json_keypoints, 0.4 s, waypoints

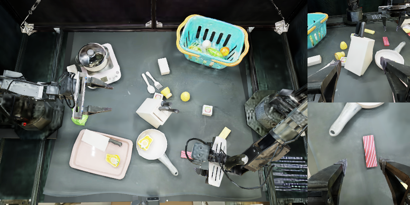R -183 -156 73, 12 49 -86, 96 -26 -2, 54. L 9 149 189, -2 -97 -22, -100 3 -5, 68. Camera -261 -1 903, 33 0 -94, 0 -100 0
{"right": {"points": [-197.4, -214.8, 177.0, -219.1, -146.3, 73.9, -147.4, -165.9, 72.6]}, "left": {"points": [11.3, 266.0, 215.6, -35.2, 150.6, 186.5, 52.8, 147.7, 190.8]}}

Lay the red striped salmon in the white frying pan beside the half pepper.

{"right": {"points": [-171.7, -209.9, 153.0, -199.6, -144.3, 49.4, -125.3, -157.0, 48.7]}, "left": {"points": [11.3, 266.0, 215.6, -35.2, 150.6, 186.6, 52.8, 147.6, 190.9]}}
